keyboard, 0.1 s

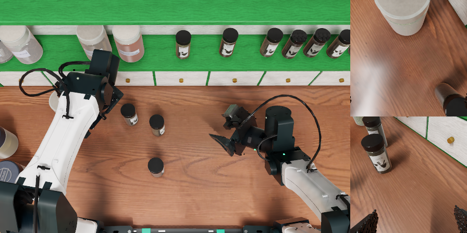R 124 783 269, -74 48 48, 55 0 84, 71. L -224 733 293, -34 92 21, 57 3 82, 102. Camera 906, 0 93 36, 100 0 0

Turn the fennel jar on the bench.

R> a8 f3 s10 q3 L> a7 w7 q2
